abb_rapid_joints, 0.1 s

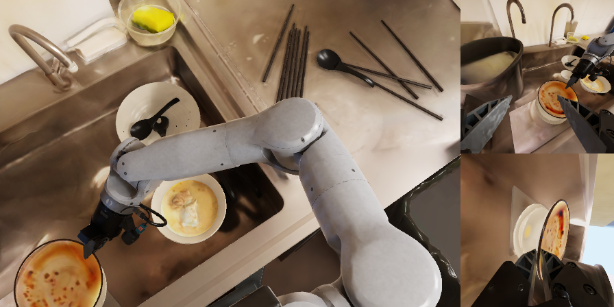R joints -20 -76 -12 -74 -36 -41 6, 330 198 139, -27 77 -57, -21 53 82, 3. L joints -1 55 4 -128 -62 25 -44, 249 405 327, 75 -29 -60, -37 -93 -1, 78. Camera 87 -9 1111, 28 -16 -95, -51 -86 0
T_ROB_R: MoveAbsJ [-20.4,-75.9,-11.8,-73.9,-36.3,-40.9,5.8], vmax, fine, tool0;
T_ROB_R: g_MoveTo 2.5;
T_ROB_L: MoveAbsJ [-1.1,55.4,4.5,-128.1,-62.1,25.4,-44.3], vmax, fine, tool0;
T_ROB_L: g_MoveTo 78.4;

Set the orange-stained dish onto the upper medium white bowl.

T_ROB_R: MoveAbsJ [-19.8,-78.1,-13.5,-71.1,-36.6,-41.7,3.2], vmax, fine, tool0;
T_ROB_R: g_MoveTo 0.0;
